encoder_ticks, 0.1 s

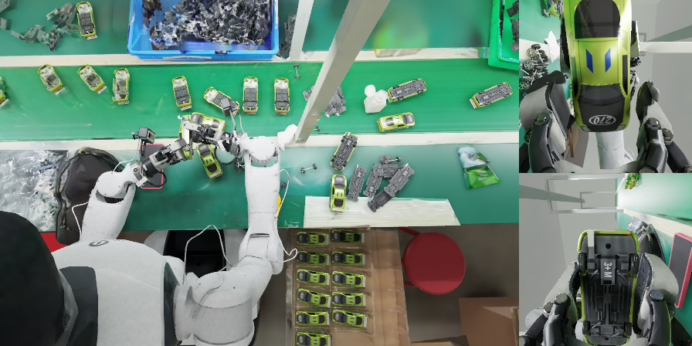R joints -70 -72 86 -75 17 -4 71, 462 -98 172, 35 94 -1, 0 0 -100, 57. L joints 88 -100 -76 -89 9 -6 -46, 406 -90 175, 51 -86 0, 0 0 100, 66. Camera 170 -316 1092, 15 0 -99, -2 -100 0
1254,1228,3022,1197,2237,2008,2857,57,3049,910,1186,1031,2155,1976,1523,66

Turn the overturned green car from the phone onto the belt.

1256,1243,3002,1196,2257,2004,2842,17,3044,927,1200,1033,2143,1978,1531,25
